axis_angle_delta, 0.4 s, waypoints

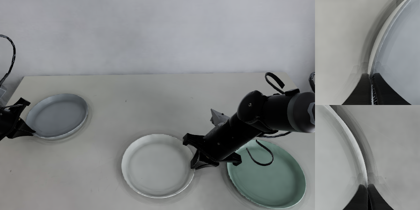R 298 -71 32, 2 47 -88, -8 -88 -47, 3. L 400 378 26, 36 -28 -89, 72 -52 46, 6. Camera 12 10 523, 70 2 -71, 2 -100 -1

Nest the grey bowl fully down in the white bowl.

right position: -0.1 -0.3 -0.3; rotation: -0.87 -0.30 -0.39 0.5; gripper: 1.8
left position: 0.0 0.0 0.0; gripper: 0.0
